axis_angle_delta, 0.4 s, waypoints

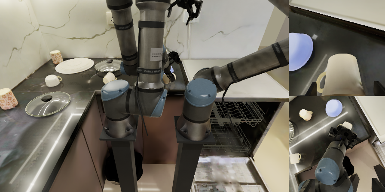R 241 -86 428, 31 19 -93, -38 -87 -31, 88. L 426 -78 52, 54 -25 -80, -77 -54 -35, 87. Camera -560 5 579, 82 7 -57, 7 -100 -3

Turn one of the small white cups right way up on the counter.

right position: 0.7 0.9 2.1; rotation: 0.79 0.19 -0.58 19.2
left position: 1.4 -0.6 -1.8; rotation: 0.16 -0.72 0.67 0.2
